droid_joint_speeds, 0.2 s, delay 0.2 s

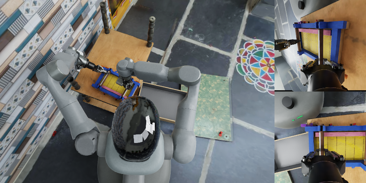R joints 43 84 -76 88 14 -10 -77, 406 98 426, -1 0 -100, 36 93 0, 18. L joints 123 55 -31 -67 51 -32 -69, 513 256 424, -1 -76 -65, 25 63 -74, 18. Camera -41 0 1533, 36 2 -93, 9 -100 2

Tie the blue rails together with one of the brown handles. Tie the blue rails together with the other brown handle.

[0.00, -0.02, 0.01, 0.03, 0.00, -0.01, 0.03, 1.00, 0.00, 0.00, 0.00, -0.01, 0.00, 0.00, 0.00, 1.00]
